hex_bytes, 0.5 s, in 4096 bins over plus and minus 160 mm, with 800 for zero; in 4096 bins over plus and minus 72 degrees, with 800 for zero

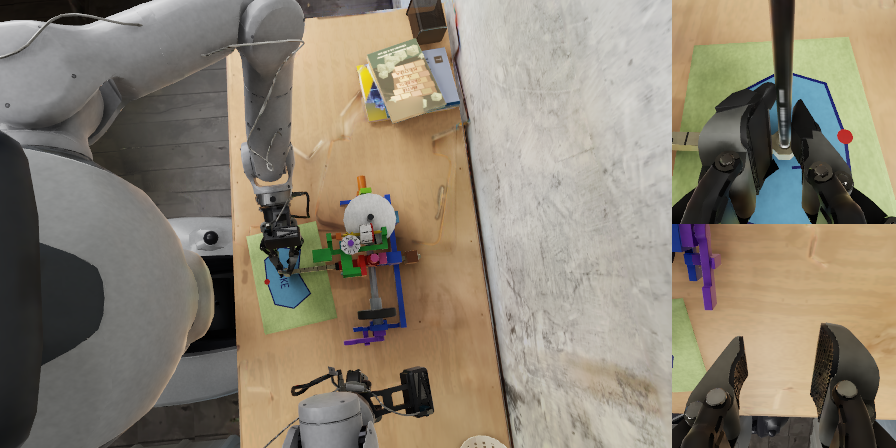R 51 773 -163, 23 97 2, 15 -1 -99, 42. L -111 890 64, 13 33 -93, -99 -2 -15, 7. Camera 949, 0 98 19, 100 0 0

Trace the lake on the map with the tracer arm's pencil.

800800800800800800A638108BC81A802819804FFF
